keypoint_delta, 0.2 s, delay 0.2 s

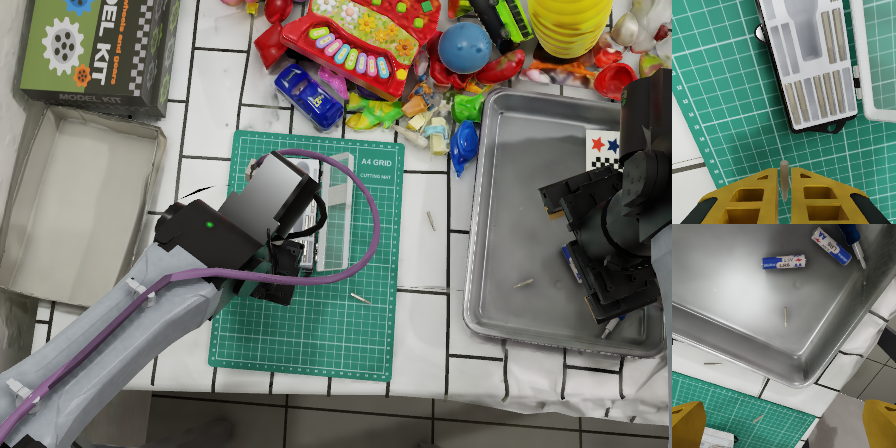R 238 670 118, 0 100 -1, 34 -1 -94, 78. L -81 786 125, 7 99 11, 95 -4 -30, 2. Camera 849, 0 98 22, 100 0 0

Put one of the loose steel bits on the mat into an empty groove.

R500500500498500504501500496 L541477531487494543495493534
